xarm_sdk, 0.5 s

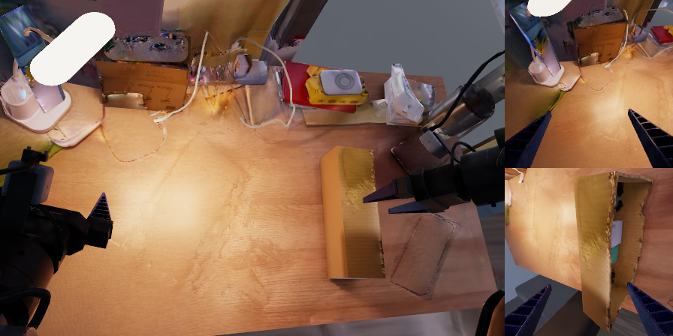R 315 -226 174, 5 55 -83, -8 -83 -56, 103. L 333 318 236, 77 -21 -60, -25 -97 2, 103. Camera 145 216 871, 32 -26 -91, -8 -97 24
right.set_servo_cartesian([314.6, -226.5, 173.7, -146.2, -0.1, -5.5])
right.set_gripper_position(846)
left.set_servo_cartesian([333.1, 318.1, 235.8, 178.4, -52.8, -13.5])
left.set_gripper_position(850)

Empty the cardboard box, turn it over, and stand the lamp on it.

right.set_servo_cartesian([315.7, -222.2, 168.2, -156.0, -0.3, -5.4])
right.set_gripper_position(847)
